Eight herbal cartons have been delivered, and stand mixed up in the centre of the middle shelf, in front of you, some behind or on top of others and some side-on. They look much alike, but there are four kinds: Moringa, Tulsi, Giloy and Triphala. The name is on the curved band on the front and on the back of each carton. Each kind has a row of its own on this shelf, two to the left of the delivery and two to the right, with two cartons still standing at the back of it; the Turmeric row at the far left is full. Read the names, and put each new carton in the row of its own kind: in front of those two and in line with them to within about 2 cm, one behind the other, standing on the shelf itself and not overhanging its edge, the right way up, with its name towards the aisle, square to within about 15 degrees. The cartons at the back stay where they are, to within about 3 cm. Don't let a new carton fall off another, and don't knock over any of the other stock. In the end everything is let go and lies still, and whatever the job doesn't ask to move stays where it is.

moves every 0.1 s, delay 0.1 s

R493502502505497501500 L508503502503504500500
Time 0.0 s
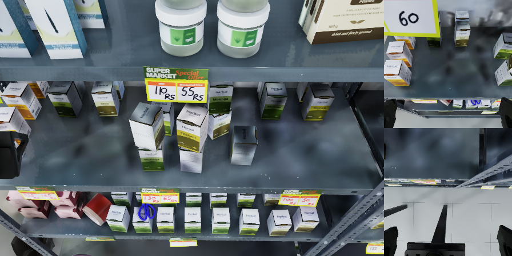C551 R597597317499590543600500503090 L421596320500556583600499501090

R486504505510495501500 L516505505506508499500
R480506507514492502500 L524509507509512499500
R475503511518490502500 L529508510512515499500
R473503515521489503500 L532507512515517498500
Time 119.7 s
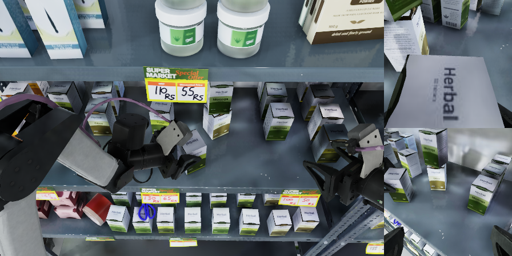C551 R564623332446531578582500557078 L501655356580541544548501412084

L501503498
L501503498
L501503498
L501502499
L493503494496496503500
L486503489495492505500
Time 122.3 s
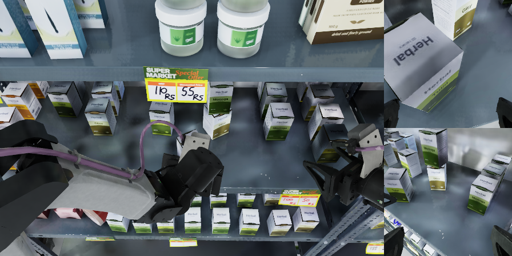C551 R564623332446531578582500557078 L505653346517559579598498481085

L488500498505474505500
L487498498505477505500
L485497499505481504500
L486496499505484504500
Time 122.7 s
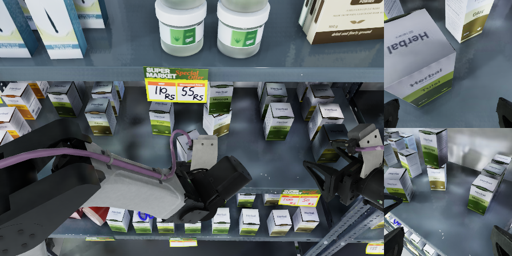C551 R564623332446531578582500557078 L507654345501557582600497500085

L485497499504488505500
L486497500504492506500
L487497500504494506500
L488497500503496506500
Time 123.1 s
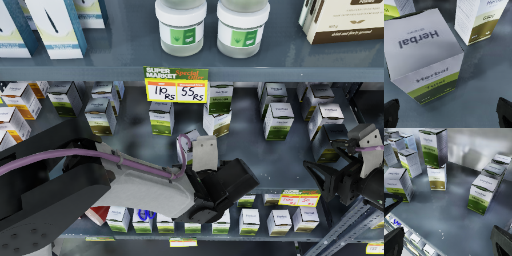C551 R564623332446531578582500557078 L506654345496556582600496508085

L489497500503497506500
L490496500503497506500
L490496500503497506500
L490496500503497506500
L491496500503497506500
L491496500503497506500
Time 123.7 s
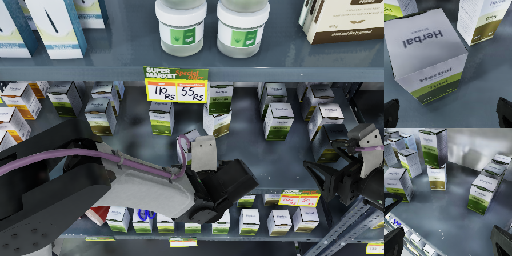C551 R564623332446531578582500557078 L505654345494556583600497509085

L493497500503498505500
L494497500502498504500
L494497500502498504500
L494498500502499504500
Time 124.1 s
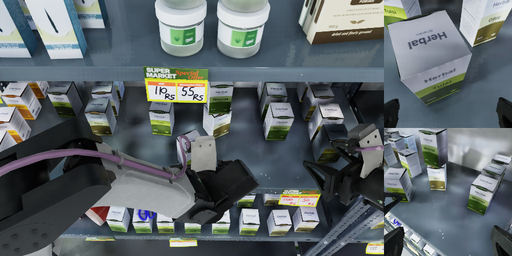C551 R564623332446531578582500557078 L505653345493556583600498509085

L495497500502499504500
L495497500502499504500
L495497500502499503500
L495497500502499503500
L495497500502499504500
L495497500502499504500
L495497500502499503500
L495497500502499503500
L495497500502499504500
L495497500502499503500
L495497500502499503500
L493498504503494505500
L490499509505490506500
L488499513506485506500
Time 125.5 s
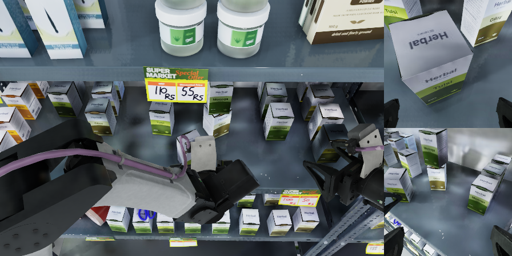C551 R564623332446531578582500557078 L505653346491555583599499512085

L484499514506482506500
L481497515507480506500
L478496516508478506500
L475497517508479507500
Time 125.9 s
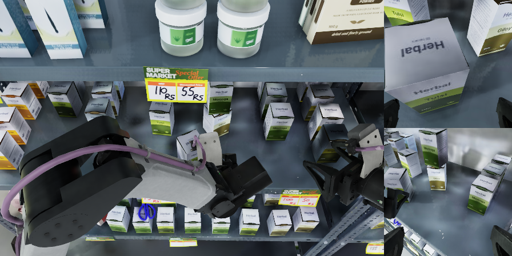C551 R564623332446531578582500557078 L506654351476551583595498530085

L473498516507480508500
L473498514507483509500
L475497513506485509500
L477496511506489509500
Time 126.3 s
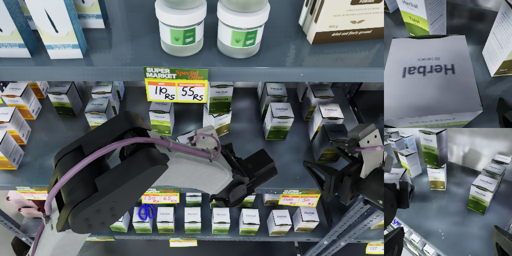C551 R564623332446531578582500557078 L502655356462546580590497544085

L479496509505491509500
L484494504503495508464
L489494500502498506464
L491494498501499506476
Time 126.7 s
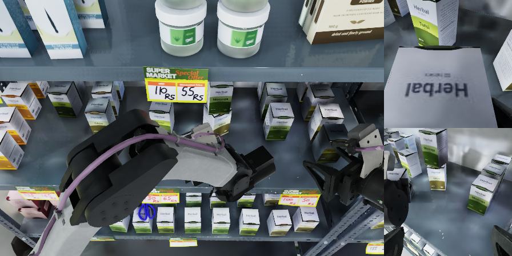C551 R564623332446531578582500557078 L500656358458544579587497548055

L491494499501499505491
L491494499501499505492
L491494499501499505492
L491494499501499505490
L492484499502499504490
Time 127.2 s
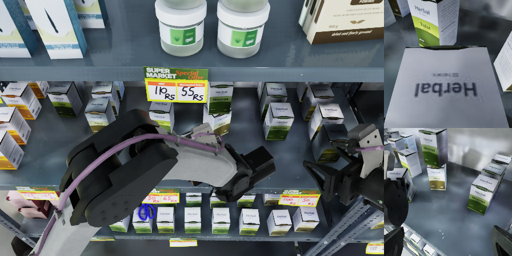C551 R564623332446531578582500557078 L500656358458544579587497548054

L493475498503499503490
L494470494503499503490
L495466490503499503490
L497465490503500502490
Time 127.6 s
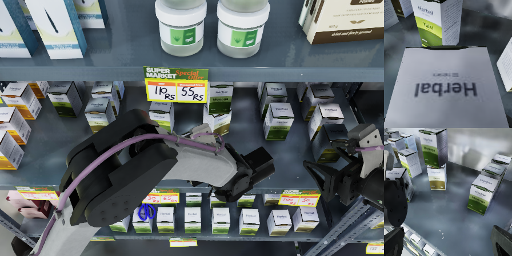C551 R564623332446531578582500557078 L499655356456544578587498549054

L498467490504500501490
L494475494503500503490
L492482497502499504490
L490486499502499505490
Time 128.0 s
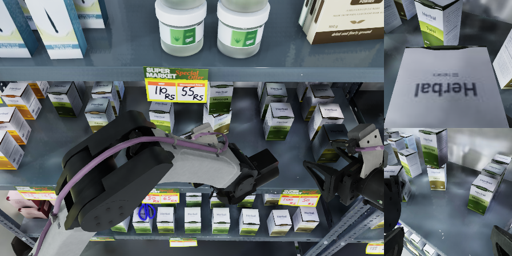C551 R564623332446531578582500557078 L500652354457544579587497549054

L490489500502500505490
L491489500502500505490
L491489500502500505490
L491489500502500505490
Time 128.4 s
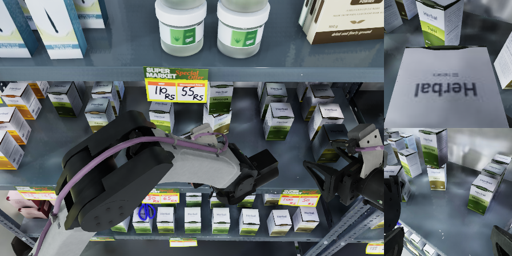C551 R564623332446531578582500557078 L500652354457544579587497549054

L491489500502500505490
L491489500502500505490
L490489500501500505490
L490489500501500505490
L492489499502500505490
L493488499502500505490
L493488500502500505490
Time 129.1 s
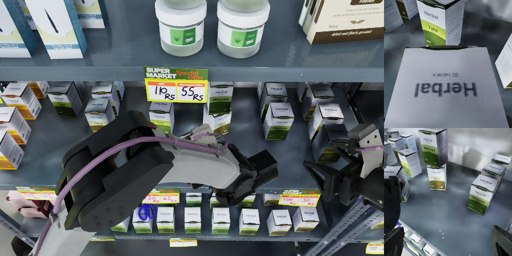C551 R564623332446531578582500557078 L499652354456544578587499549053

L492488500502500505490
L493488500502500504490
L493488500502500504490
L493488500502500504490
L493488500502500504490
L493488500502500504490
L493488500502500504490
L495489501502500503490
L497492501
L498496500
